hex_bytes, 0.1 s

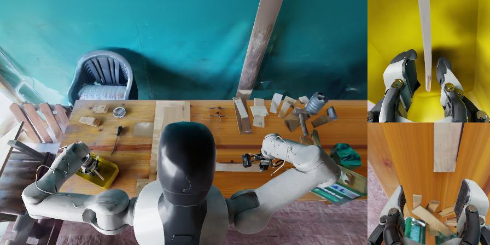R 452 1136 468, 2 100 0, 1 0 100, 74. L -526 1238 470, 0 100 0, 65 0 76, 25. Camera 1263, 1 83 55, 100 -1 0

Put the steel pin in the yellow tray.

80080080080080080061C800800800800800800C23
